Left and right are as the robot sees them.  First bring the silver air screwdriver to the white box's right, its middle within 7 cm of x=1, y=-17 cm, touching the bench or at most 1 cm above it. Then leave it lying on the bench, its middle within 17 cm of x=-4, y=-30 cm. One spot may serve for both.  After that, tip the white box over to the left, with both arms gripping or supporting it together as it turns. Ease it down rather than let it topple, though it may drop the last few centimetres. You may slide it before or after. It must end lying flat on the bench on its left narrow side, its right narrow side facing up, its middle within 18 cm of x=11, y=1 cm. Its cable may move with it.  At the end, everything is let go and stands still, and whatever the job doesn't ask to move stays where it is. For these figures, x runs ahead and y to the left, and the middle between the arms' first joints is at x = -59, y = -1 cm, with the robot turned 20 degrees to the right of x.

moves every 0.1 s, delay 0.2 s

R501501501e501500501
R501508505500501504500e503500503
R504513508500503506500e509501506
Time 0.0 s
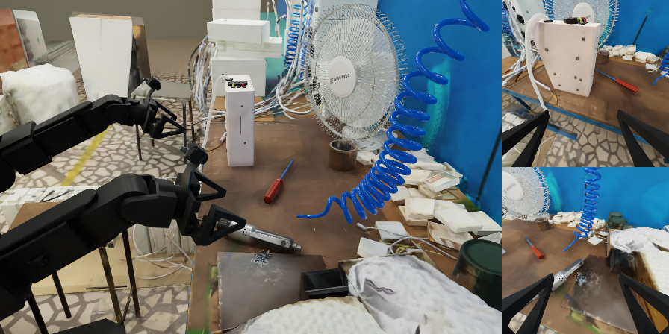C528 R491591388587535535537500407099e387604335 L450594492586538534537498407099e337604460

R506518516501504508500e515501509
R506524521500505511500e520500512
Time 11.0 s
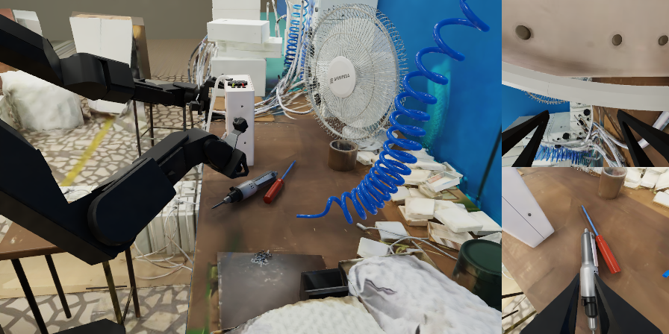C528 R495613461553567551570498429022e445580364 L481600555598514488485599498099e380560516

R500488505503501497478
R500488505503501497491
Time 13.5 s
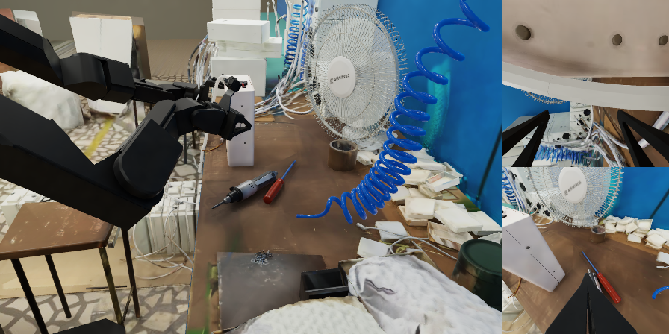C528 R498584474576537554557503418000e455565375 L481600555598514488485599498099e380560516

R495502503
R495505502
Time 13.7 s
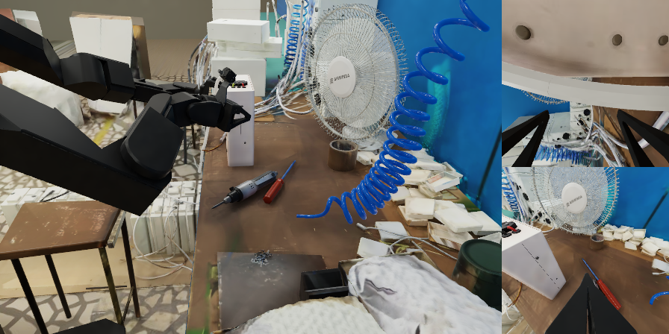C528 R498582474577534554557500418000e457562376 L481600555598514488485599498099e380560516

R496504503
R496504503
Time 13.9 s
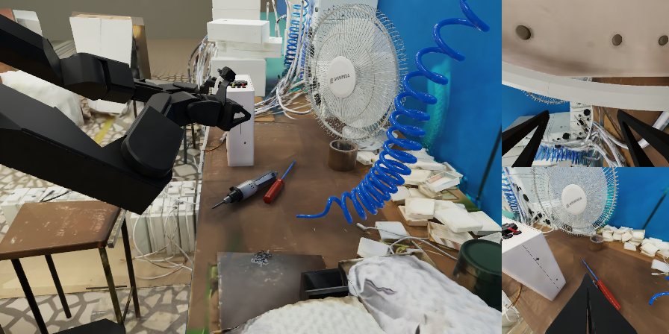C528 R498582474578533554557500418000e457561377 L481600555598514488485599498099e380560516

R497503502
R498502501
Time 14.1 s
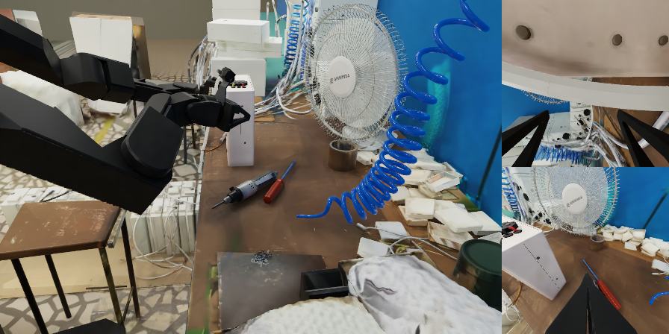C528 R497582475577534554557500418000e457561377 L481600555598514488485599498099e380560516

hold
hold
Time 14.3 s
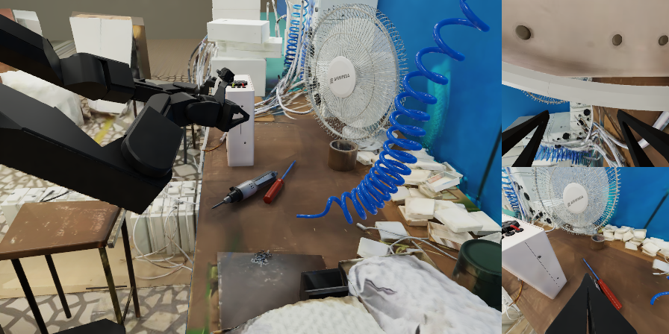C528 R497582475577534554558500418000e457561377 L481600555598514488485599498099e380560516

hold
L509501492
L518502483500499500500
L522501478
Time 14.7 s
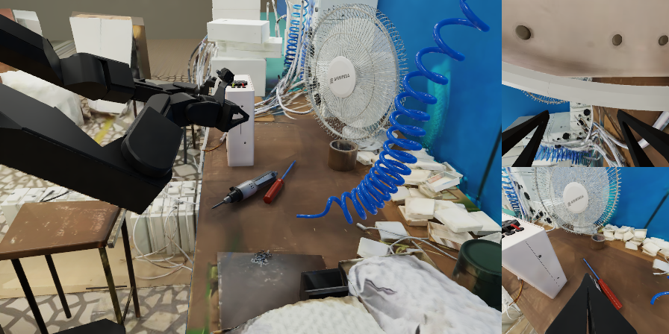C528 R497583475577534554558500418000e457561377 L482600555598515488485599498099e380560516

L520500477
L514497476500505498500
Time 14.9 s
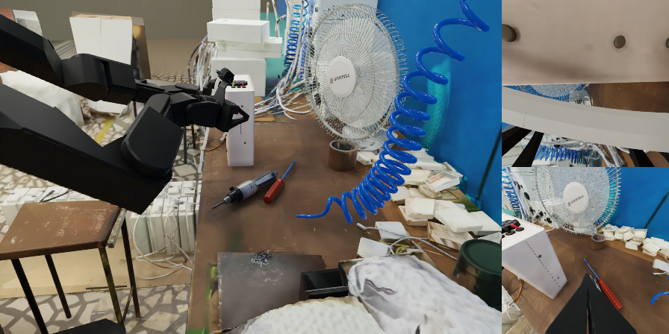C528 R497583475577534554558500418000e457561377 L486602550598516489484599498099e383561514

L510495474499509498500
L506496471498512499500
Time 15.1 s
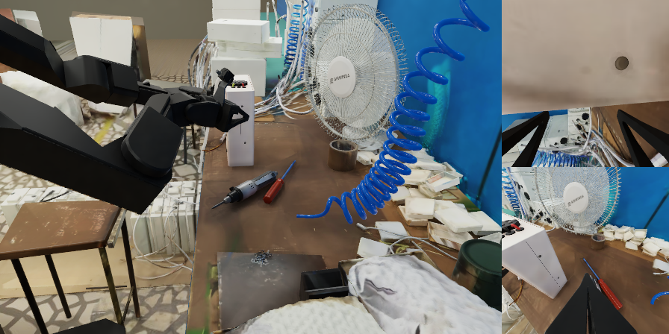C528 R497583475577534554558500418000e457561377 L488603547598515488484599497099e384561514

L507496471498511499500
L508496475499509499500
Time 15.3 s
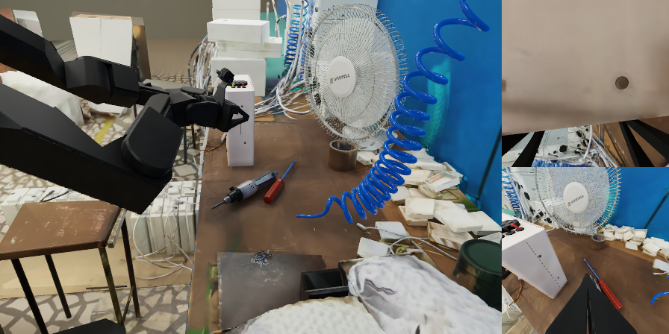C528 R497583475577534554558500418000e457561377 L488602543597515480484599497099e384562513

L507495473499509498500
L506495470498510498500
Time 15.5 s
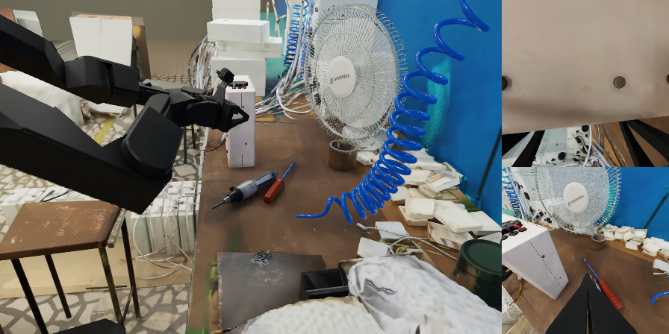C528 R497583475577534554558500418000e457561377 L488603542596515477484599498099e384561513

L507495471498510498500
L507493473499508498500
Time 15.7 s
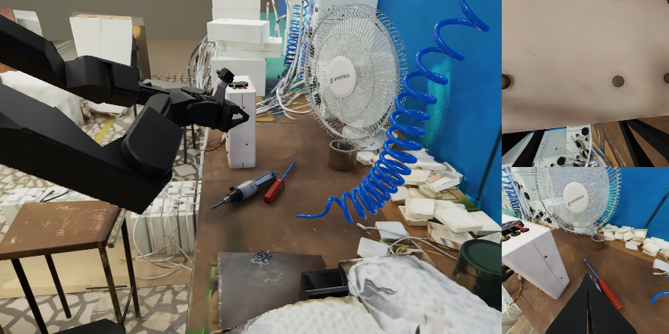C528 R497583475577534554558500418000e457561377 L488602539595516473483599498099e384561513

L506495475498506498500
L505494474499507497500
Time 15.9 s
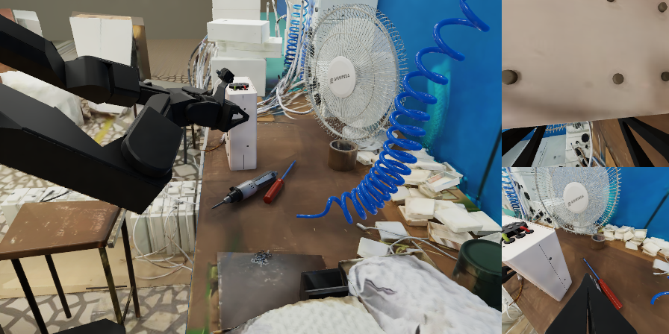C528 R497583475577534554558500418000e457561377 L488602537594516470483598497099e384562513

L504495476499507498500
L504495481499506498500
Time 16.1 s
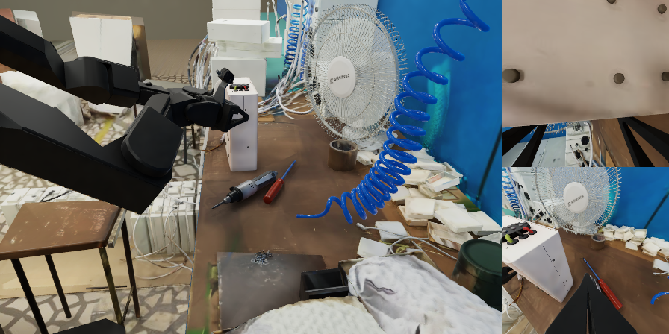C528 R497583475577534554558500418000e457561377 L489602535593515467483599497099e384562513

L501496484500502498500
L498497489500498499500
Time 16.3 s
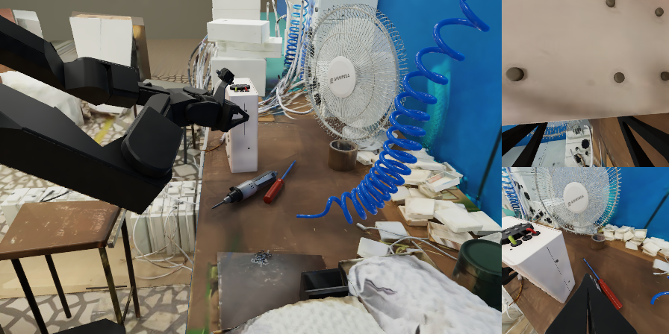C528 R497583475577534554558500418000e457561377 L489601533592515465483599497099e383563513

L495496489500500499500
L496496490
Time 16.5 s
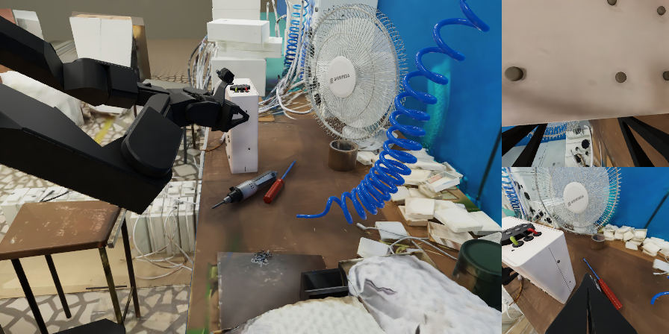C528 R497583475577534554558500418000e457561377 L488601533594515469483598497099e380564514

L499496492
L500497492
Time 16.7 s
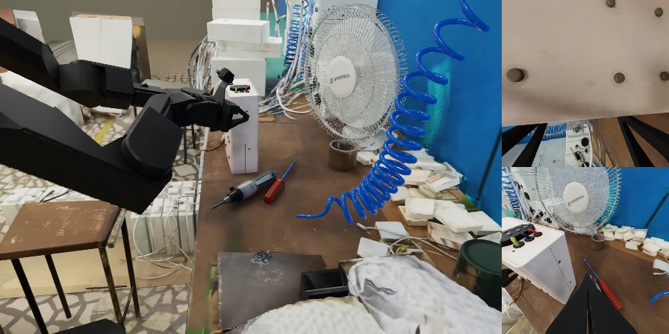C528 R497583475577534554558500418000e457561377 L488601532594516469482598497099e379564514

L500497493
L500497493
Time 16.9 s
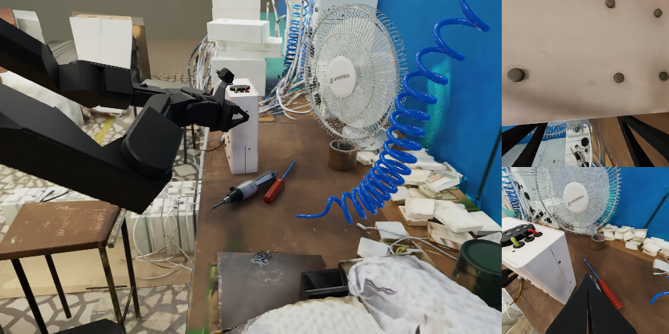C528 R497583475577534554558500418000e457561377 L488601532594516469482598497099e379565514

L500497492
L500498493
L501498495
L501498497
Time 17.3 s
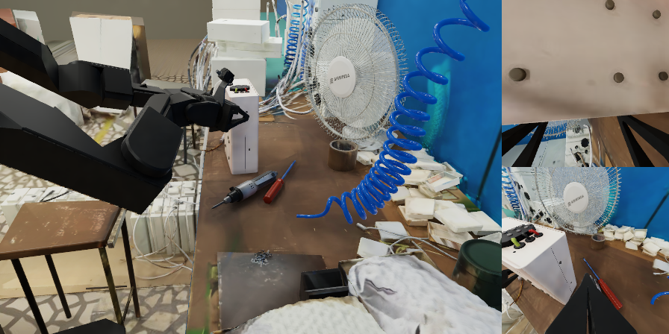C528 R497583475577534554558500418000e457561377 L487601531593515468483598497099e378565514

L502498497
L502498497
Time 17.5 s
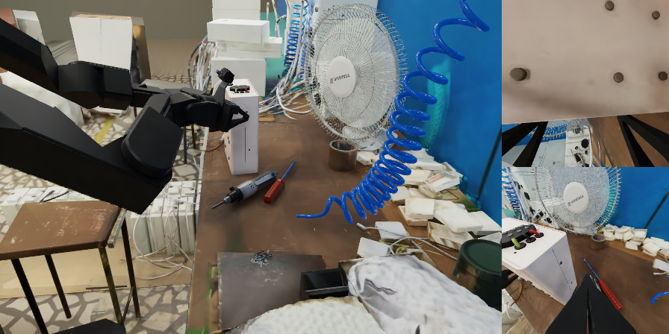C528 R497583475577534554558500418000e457561377 L487601531593515468483598497099e378565514

L501498498
L501498498
L502498498
L502499499
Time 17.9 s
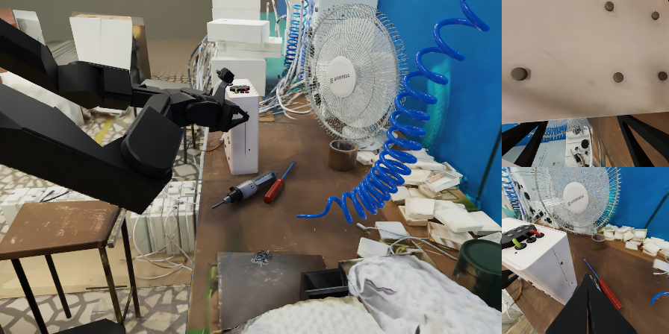C528 R497583475577534554558500418000e457561377 L487601531593515467483598497099e378565514

L501499499
hold
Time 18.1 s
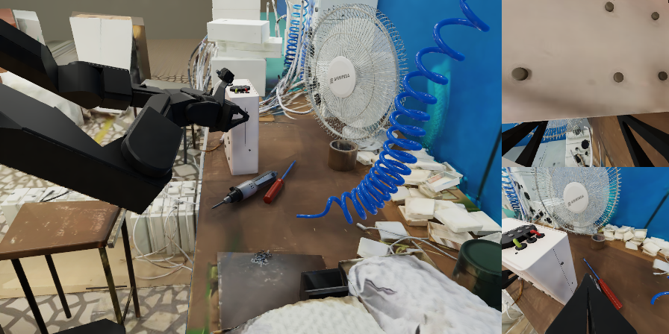C528 R497583475577534554558500418000e457561377 L487601531593515467483599497099e378565514

hold
L501499499
L501499499
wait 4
R503501514500498500500 L500499504500499500500
R506502528500496500500 L499499509500498500500
R506499526 L500500502
R506495516 L501502494
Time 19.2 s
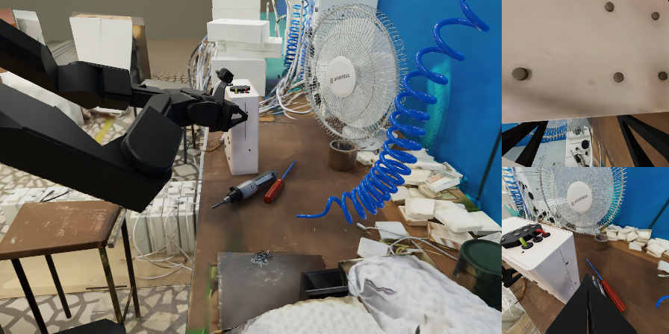C528 R495584481574535558562500422000e456561381 L487601531593515467483599497099e378565514

R504494508499500501500 L502501489499501500500
R502492506499498503500 L501500488498504499500
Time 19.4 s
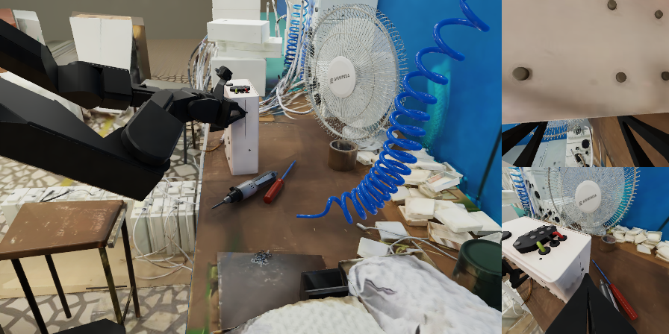C528 R495583486573534559562500422000e455560385 L488600530594515469484599497099e378565514

R498485510500495502500 L503500488497504499500
R494482515501494501500 L505501486496504499500
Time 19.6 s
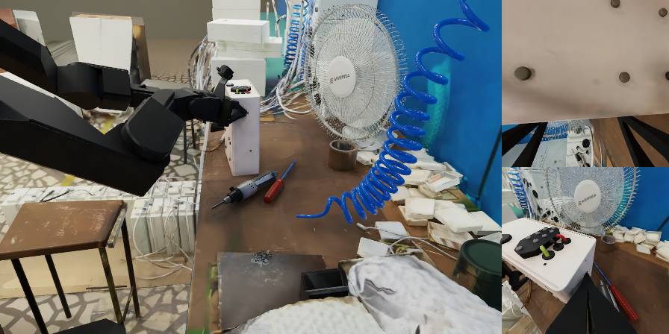C528 R496584486573537557562499421000e455558385 L488600529594514468484599496099e378566514

R490475522502492500500 L506502484492503499500
R488468527503489499500 L509502482488503499500
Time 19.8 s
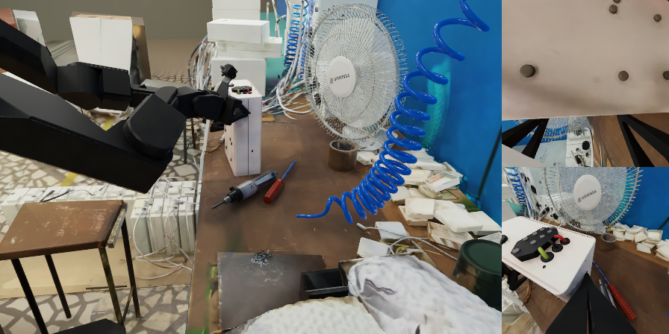C528 R497584485572540557563499422000e456557385 L488600529594513467485599495099e378566513

R485462533505487498500 L511499479485502498500
R483458535506487497500 L514497474483502497500
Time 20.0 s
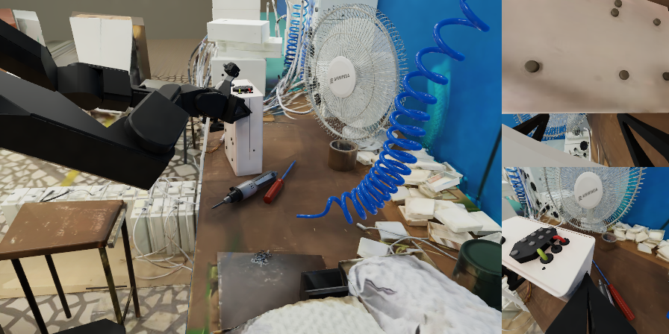C528 R498582487569542559565499424000e457555386 L487600530594510467486598488099e378566513

R483459533506488498500e505477513 L516496469485503496500
R481462532505488499500e504478513 L517495468487503495500
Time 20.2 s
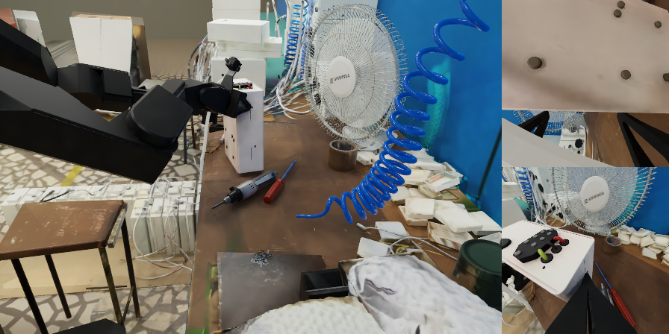C528 R499579490566540563569498428000e459552386 L487600531595506469487596477099e378567512

R481467528504488497500 L516493469488501495500
R481476523503489499500 L513492471489500495500
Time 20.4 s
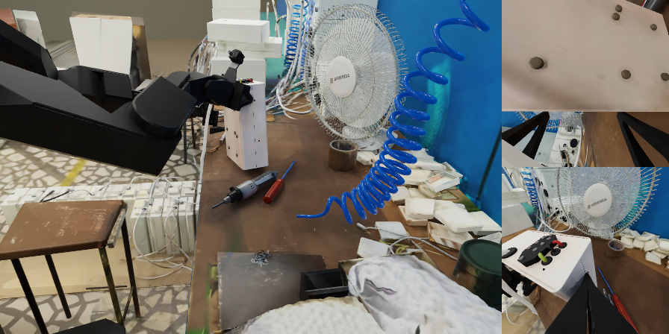C528 R500573492564539566572500431000e460548386 L488601529595501470489594468099e379569510

R483479519503489500500 L512490469490500494500
R489481514502490500500 L514488465490500493500
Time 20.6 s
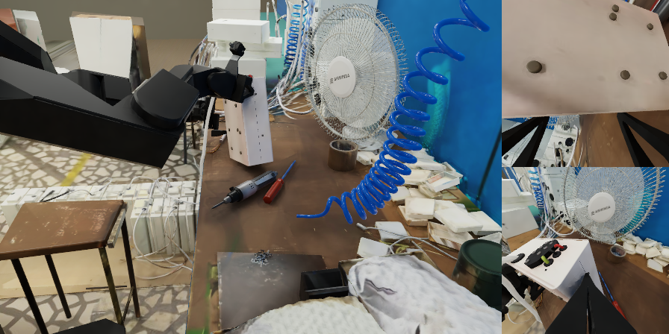C528 R499570495561538569575500434000e461546387 L488602529597498475492592461099e378571509

R493486507502491500500 L515486460490501493500
R495490503501492500500 L516484457490501492500
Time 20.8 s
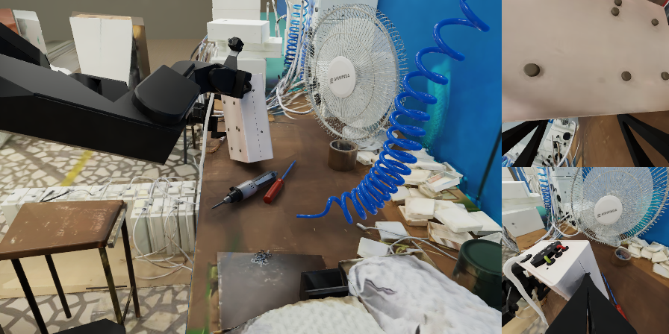C528 R498568496557538573579500439000e462544386 L488603528598495480495589455099e376574507

R494493498501492501500 L515481458492500492500
R492493497501491501500 L513480459492499492500
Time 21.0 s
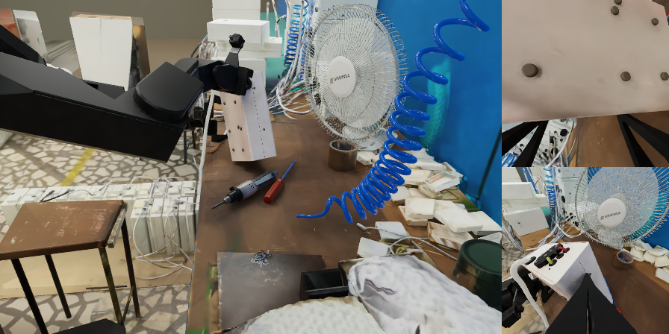C528 R500567496554538575581499442000e463543384 L488604524598492484498586449099e375578504

R489494497501491500500 L511479461492499491500
R487494498501491500500 L511478464492499491500
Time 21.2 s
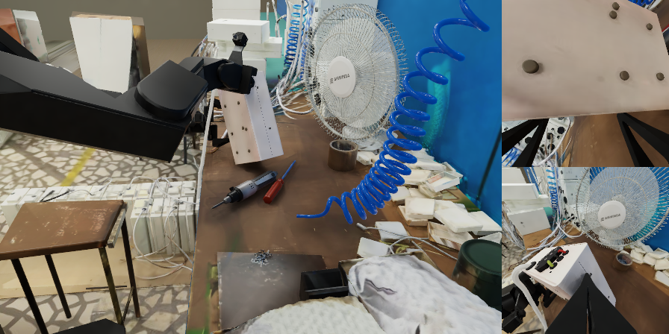C528 R501566494551538577584500445000e464542382 L489605520599491489502583444099e373581501

R484496499500490501500 L511479467492498491500
R483498500499490502500 L510478468493498490500
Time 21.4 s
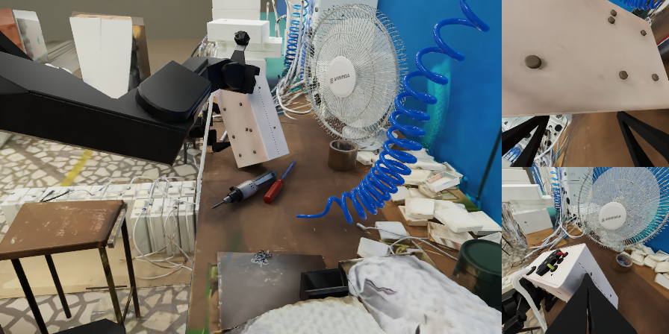C528 R501565492548537579586499449000e466541379 L488606516599488494506579440099e371585497

R484500499499491502500 L510478469494498490500
R485502498499491501500 L510476470495499490500
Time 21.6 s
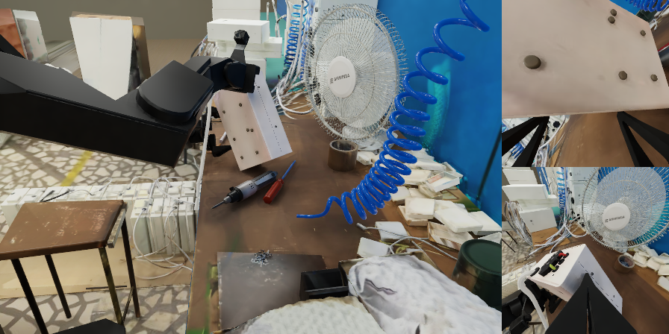C528 R500564492543539582588500453000e467541377 L488608512599485499511576436099e370588493

R491502497500494501500 L507480482500500493500
R496501497500498501500 L505483493504500496500
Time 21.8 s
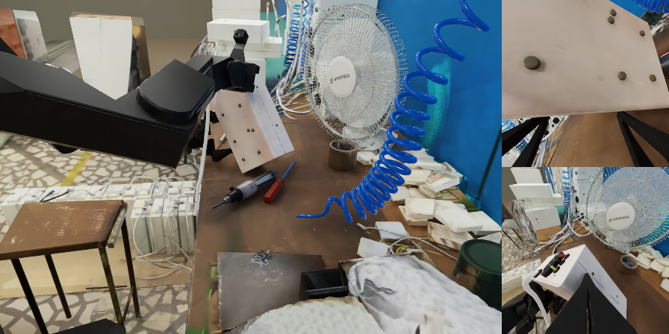C528 R498564491539539584591500458000e467540375 L487609508598483505516573433099e369591489

R498501497e502496497 L503485502506500498500
R498501498e502496498 L502487504506500498500
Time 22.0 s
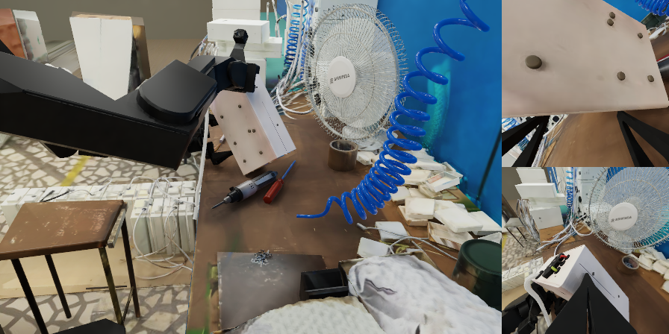C528 R499564490538539584591501458000e468540374 L487609508598482505517573434099e369592488

R498501498498499499500 L500491506505500498500
R498501498 L499494508505499499500
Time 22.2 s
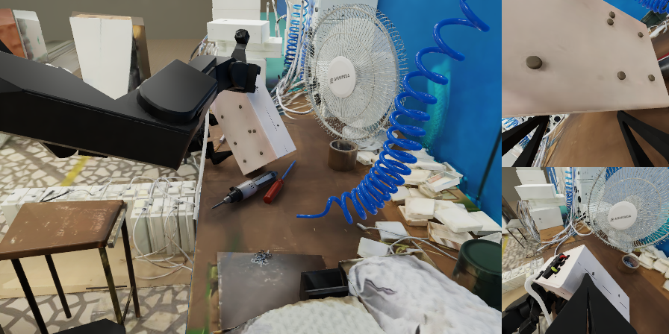C528 R499564489538539584591501458000e468539374 L487608508598482505517574435099e369592488

R498501498 L498497510505499501500
R499500498 L498500511505499502500
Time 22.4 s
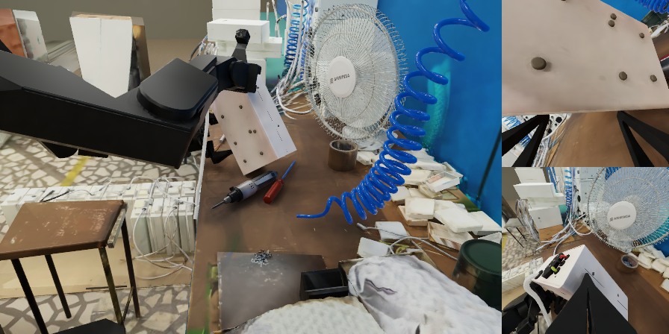C528 R499564489538540583591500458000e468539373 L487608508598480506519575436099e369592488

R500501497 L496502513505499502500
R501501497500500499500 L495503514505498502500
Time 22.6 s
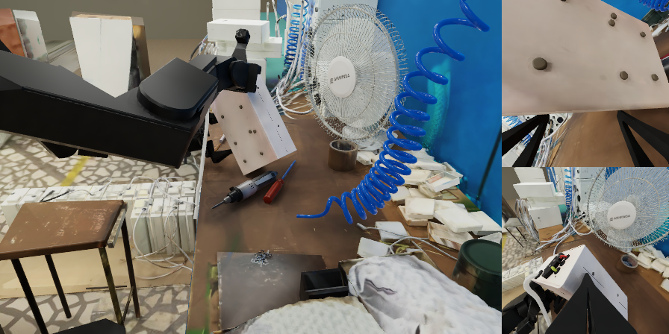C528 R499564489538540583591500458000e468539373 L487608508598481506519575437099e369592488

R501501497 L495504513505498502500
R500501497 L496505511503499503500
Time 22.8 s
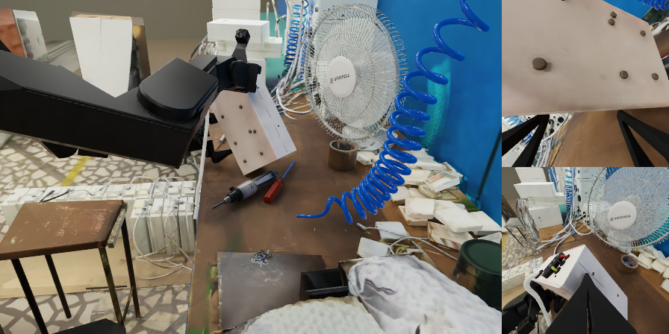C528 R499564489538540583591500458000e468539373 L487607509598480507520576438099e369592488

R500500498 L497506511503500503500
L497505510503500502500
